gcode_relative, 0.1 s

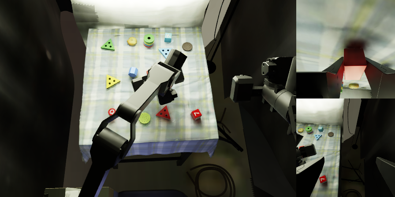R 356 -252 294, 77 -2 -64, 0 -100 2, 86. L 504 10 21, 48 13 -87, -31 95 -2, 25. Camera 52 53 846, 41 -2 -91, -2 -100 1

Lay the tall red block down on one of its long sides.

T2 G91 G1 X0.1 Y-0.1 Z0.4 A-0.2 B-0.1 C0.2 S53.9
